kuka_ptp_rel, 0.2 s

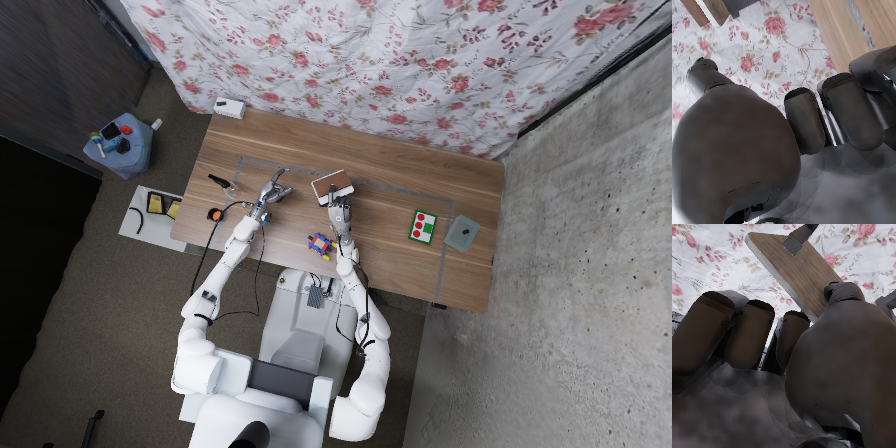R joints -28 -15 -61 -61 -61 -32 -59, 664 16 199, 94 26 -23, -23 -3 -97, 21, tips -25 -155 233, -24 -184 232, 0 -139 141, 17 -145 132, 34 -150 121. L joints 46 32 23 -72 -36 -17 -3, 661 201 156, 43 -90 10, 84 36 -40, 97, tips -55 117 234, -58 232 229, -8 139 139, 10 147 132, 30 150 125. Camera 310 -83 1305, 19 5 -98, 25 -97 0

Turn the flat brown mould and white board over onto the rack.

R: PTP_REL {A1 -0.10, A2 -0.14, A3 0.06, A4 -0.25, A5 -0.08, A6 0.01, A7 0.10}
R: GRIP(0.0)
L: GRIP(97.0)
